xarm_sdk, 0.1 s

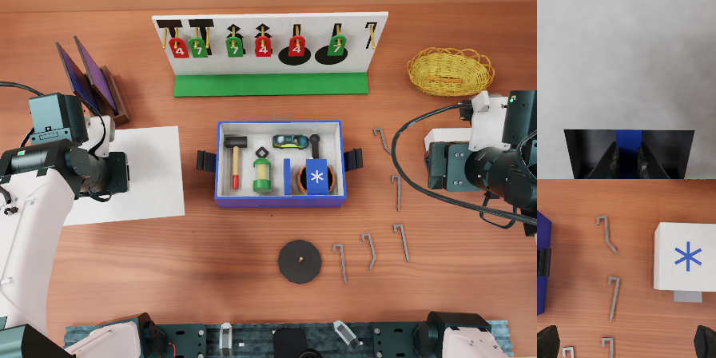R 279 -259 216, 50 2 -87, 3 -100 0, 81. L 287 316 128, 27 10 -96, 9 -99 -8, 12. Camera 56 26 795, 32 1 -95, -1 -100 -1
right.set_servo_cartesian([278.7, -258.8, 215.7, -179.8, -29.9, 1.5])
right.set_gripper_position(717)
left.set_servo_cartesian([286.9, 315.7, 127.7, -175.4, -16.3, 4.0])
left.set_gripper_position(106)

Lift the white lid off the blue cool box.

right.set_servo_cartesian([278.6, -258.7, 215.4, -179.7, -29.8, 1.4])
right.set_gripper_position(714)
left.set_servo_cartesian([283.9, 332.6, 87.7, -176.6, -11.1, -0.3])
left.set_gripper_position(0)
